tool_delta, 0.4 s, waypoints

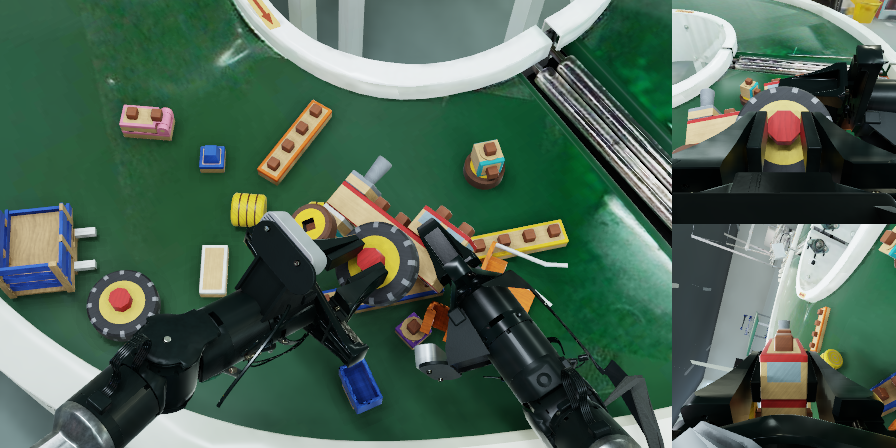R 102 857 399, -49 12 86, 35 93 7, 31. L 31 803 347, 75 35 56, 61 -5 -79, 24. Camera 1019, 0 90 43, 100 0 0

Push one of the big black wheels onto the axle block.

R495483499506499500469 L496495506497493496476
